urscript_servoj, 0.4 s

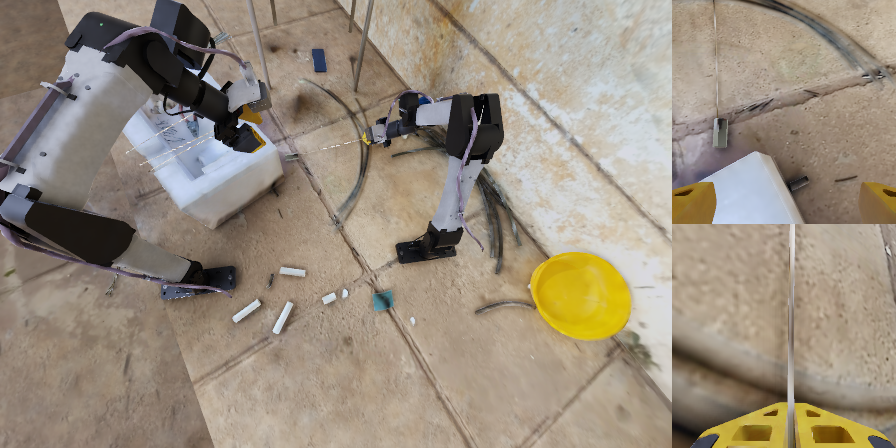R joints -1 129 80 -20 -47 -108, 462 -239 17, 26 73 -63, 81 20 56, 1. L joints -27 97 104 -75 32 52, 291 110 283, 5 -62 -79, -100 -8 0, 61. Camera -82 24 702, 29 -13 -95, -15 -98 9
servoj([-0.0120, 2.2431, 1.3962, -0.3545, -0.8199, -1.8877]) # right
rq_move(252) # right
servoj([-0.4660, 1.6928, 1.8153, -1.3092, 0.5621, 0.9144]) # left
rq_move(90) # left

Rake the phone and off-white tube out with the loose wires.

servoj([-0.0428, 2.0130, 1.0365, -0.2336, -0.8034, -1.9371]) # right
rq_move(255) # right
rq_move(88) # left
